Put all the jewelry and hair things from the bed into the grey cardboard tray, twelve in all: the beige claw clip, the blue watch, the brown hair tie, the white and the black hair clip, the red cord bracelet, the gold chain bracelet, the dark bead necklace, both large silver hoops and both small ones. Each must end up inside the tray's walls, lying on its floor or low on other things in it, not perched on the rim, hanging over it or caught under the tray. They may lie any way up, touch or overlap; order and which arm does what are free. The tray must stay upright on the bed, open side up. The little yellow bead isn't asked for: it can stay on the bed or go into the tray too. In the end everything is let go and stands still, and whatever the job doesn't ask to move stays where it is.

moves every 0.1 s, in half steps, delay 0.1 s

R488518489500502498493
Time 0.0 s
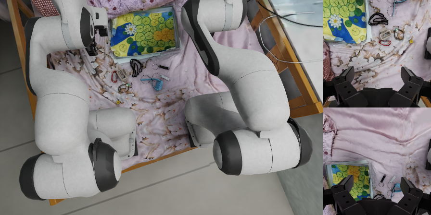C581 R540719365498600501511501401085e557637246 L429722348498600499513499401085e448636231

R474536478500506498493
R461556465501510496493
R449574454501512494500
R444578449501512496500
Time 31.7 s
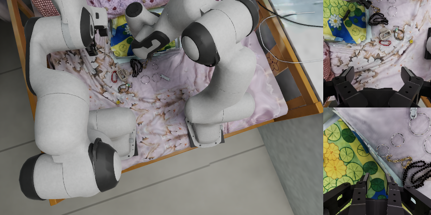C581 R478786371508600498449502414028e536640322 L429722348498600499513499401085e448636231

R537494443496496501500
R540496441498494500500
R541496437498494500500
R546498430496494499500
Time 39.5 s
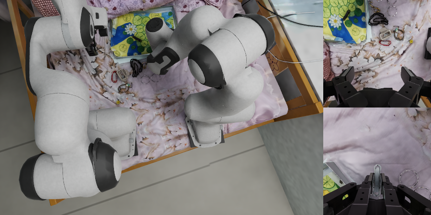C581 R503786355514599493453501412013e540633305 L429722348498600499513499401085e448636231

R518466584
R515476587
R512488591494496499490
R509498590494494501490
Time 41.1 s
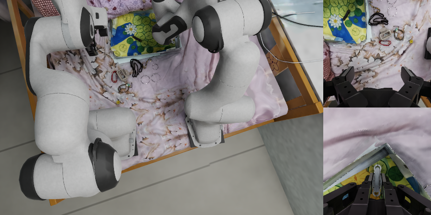C581 R509795388515598491453499412013e545645332 L429722348498600499513499401085e448636231

R490510510
R490508510
R490502508
R490498508
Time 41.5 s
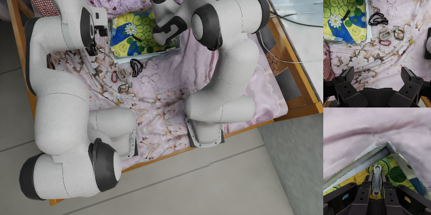C581 R509797388515598491453499412013e545647334 L429722348498600499513499401085e448636231

R490494508
R490494508
R490494508
R490494506
R490496506
R493496503
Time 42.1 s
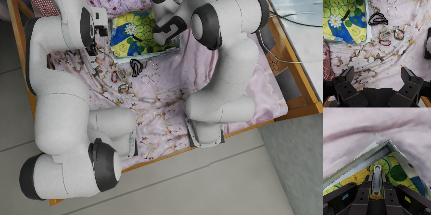C581 R508797389515599491453499412013e545647334 L429722348498600499513499401085e448636231

R496496501
hold
hold
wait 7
R502498498500500500514
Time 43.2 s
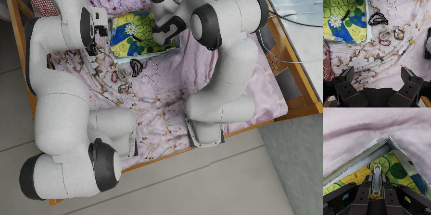C581 R507797390515599492454500411013e544647334 L429722348498600499513499401085e448636231

R502498498500500500511
R502494498500500500511
R502492498
R501468496
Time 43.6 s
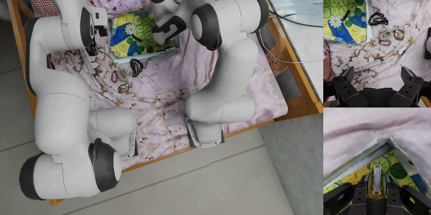C581 R507797390515599492454500411025e544647334 L429722348498600499513499401085e448636231

R500444492
R489420459499504496500
R482404424495508493500
R478420397496510491500
